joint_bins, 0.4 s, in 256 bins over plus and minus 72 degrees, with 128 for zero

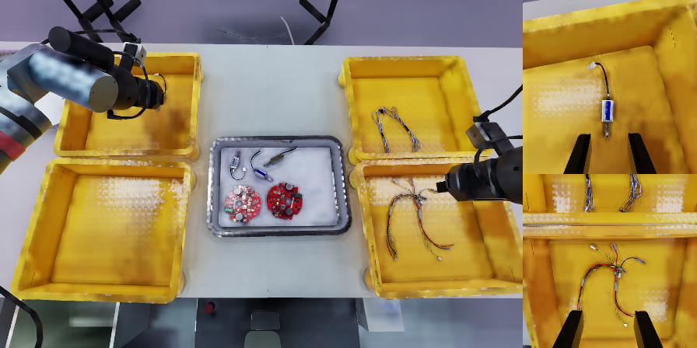R joints -7 -36 -22 -125 -42 108 -83, 244 -375 150, 10 1 -99, 3 -100 -1, 45. L joints -48 51 -34 -71 49 47 75, 503 304 67, 48 -8 -87, -17 -98 0, 31. Camera 130 17 611, 29 -1 -96, 1 -100 1

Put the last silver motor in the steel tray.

128 128 128 128 128 128 128 255 118 116 125 157 134 120 143 179
